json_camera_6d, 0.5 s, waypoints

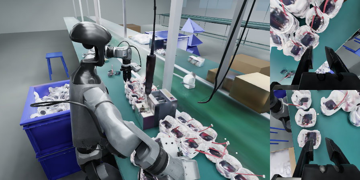R 94 272 555, -21 40 89, 98 2 22, 31. L -48 -64 983, 1 92 39, -55 34 -76, 31. Camera 583, 0 -87 -50
{"right": {"position": [0.094, 0.272, 0.555], "rotation": [-0.071, -0.918, 0.391, 0.976, 0.018, 0.219], "gripper": 0.031}, "left": {"position": [-0.048, -0.064, 0.983], "rotation": [0.834, 0.206, -0.512, -0.552, 0.336, -0.763], "gripper": 0.031}}

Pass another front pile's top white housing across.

{"right": {"position": [0.090, 0.227, 0.602], "rotation": [-0.033, -0.900, 0.436, 0.981, 0.053, 0.185], "gripper": 0.032}, "left": {"position": [-0.046, -0.022, 1.004], "rotation": [0.709, 0.177, -0.682, -0.701, 0.274, -0.658], "gripper": 0.032}}
